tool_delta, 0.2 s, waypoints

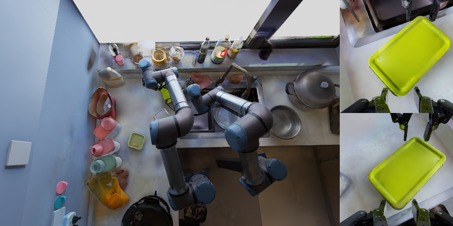R 50 1274 441, -32 94 14, 38 0 93, 48. L -87 1280 542, 25 96 -11, -37 -1 -93, 48. Camera 1339, 0 97 25, 100 0 0

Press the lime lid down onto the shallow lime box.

R509500488500501500477 L508499482500500500476
